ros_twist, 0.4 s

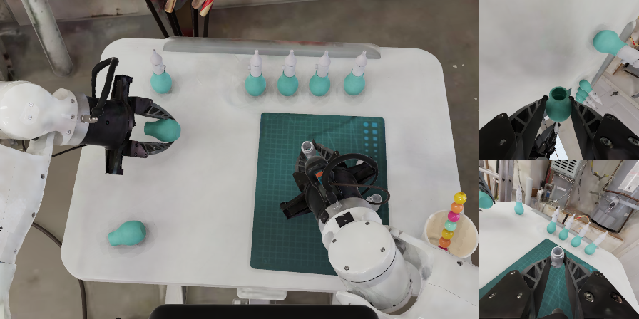R 454 -77 79, 88 23 -42, 38 -87 31, 18. L 487 148 80, 30 -69 -65, 87 -8 49, 38. Camera 0 0 855, 49 4 -87, 3 -100 -2

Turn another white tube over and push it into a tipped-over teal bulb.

right_twist: {linear: {x: -0.010, y: 0.059, z: 0.103}, angular: {x: -0.79, y: -0.64, z: 0.83}}
right_gripper: {position: 0.000}
left_twist: {linear: {x: -0.025, y: -0.026, z: 0.078}, angular: {x: 0.42, y: -1.24, z: -1.26}}
left_gripper: {position: 0.000}
